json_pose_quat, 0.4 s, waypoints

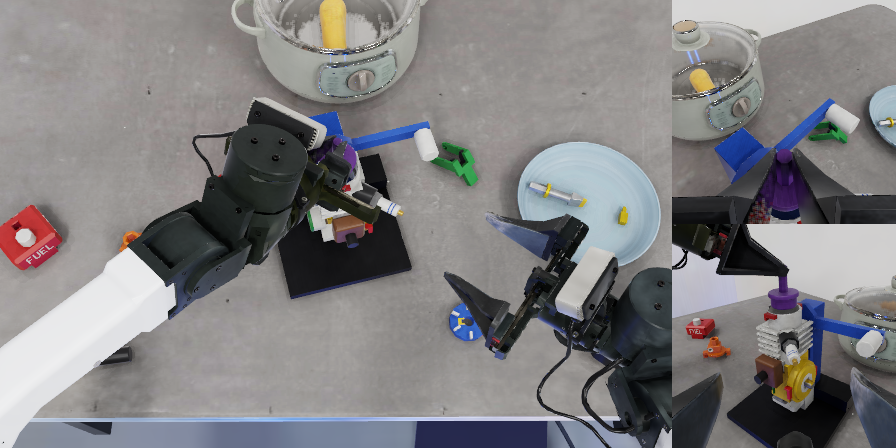R 262 -144 223, 61 78 -14, 78 -62 -6, 79. L 369 0 259, 74 -46 -48, -53 -85 1, 10. Camera 2 6 878, 41 -1 -91, -2 -100 0
{"right": {"position": [0.262, -0.144, 0.223], "rotation": [0.304, -0.689, -0.309, -0.582], "gripper": 0.079}, "left": {"position": [0.369, 0.000, 0.259], "rotation": [0.142, 0.829, -0.234, 0.488], "gripper": 0.010}}

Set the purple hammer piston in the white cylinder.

{"right": {"gripper": 0.080}, "left": {"position": [0.367, 0.000, 0.254], "rotation": [0.150, 0.824, -0.234, 0.493], "gripper": 0.000}}
